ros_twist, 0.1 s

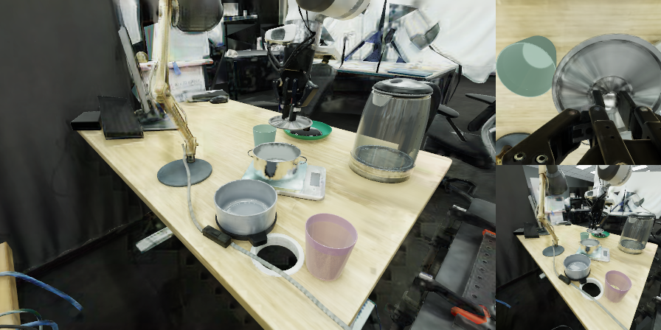R 597 35 144, -1 14 -99, -100 -1 1, 22. Camera 201 538 340, 66 -58 -48, -67 -74 -1

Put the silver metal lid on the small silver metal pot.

twist: {linear: {x: -0.109, y: 0.245, z: -0.028}, angular: {x: 0.00, y: 0.00, z: 0.00}}
gripper: {position: 0.000}
